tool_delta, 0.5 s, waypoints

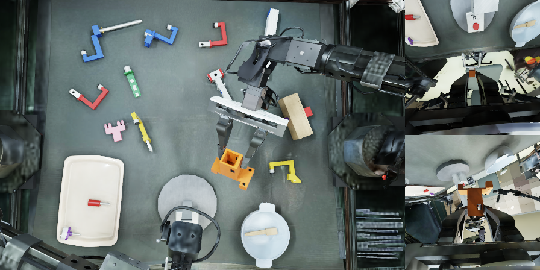R 88 527 -13, -23 41 -88, 88 -30 -37, 36. L -30 495 -253, -6 96 -26, 99 2 -13, 15. Camera 699, 5 100 7, 100 -5 0

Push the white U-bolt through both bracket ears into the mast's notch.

R476481496510478531464 L532517481495502489485
